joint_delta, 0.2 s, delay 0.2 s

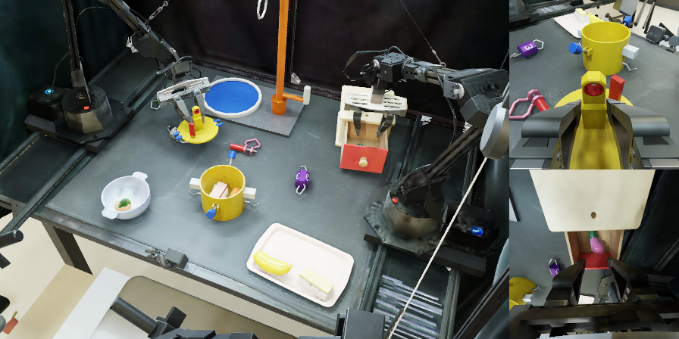R joints -48 -19 45 -1 63 31, 167 -315 120, 4 0 -100, 21 -98 1, 41. L joints 44 9 51 -83 66 146, 53 132 102, -59 -71 -39, -77 64 0, 24. Camera -772 -386 948, 62 26 -74, 39 -92 0

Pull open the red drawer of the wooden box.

R471541469525504460501 L500500500500500500476
